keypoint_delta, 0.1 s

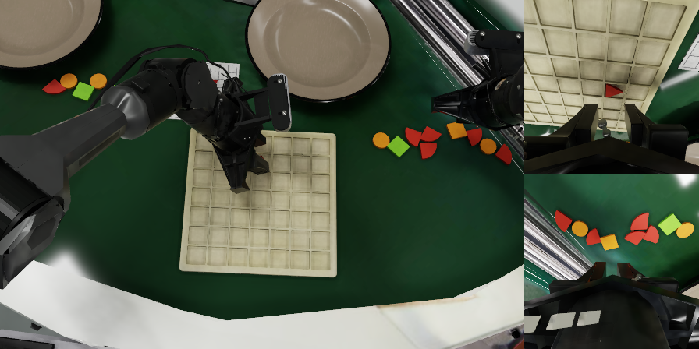R 343 772 403, 3 95 32, -100 2 3, 13. L 37 817 354, 48 88 0, -6 4 100, 28. Camera 865, 5 93 36, 100 -5 0

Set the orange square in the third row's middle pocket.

R501501527511505478487509466 L490500500491506502512493495
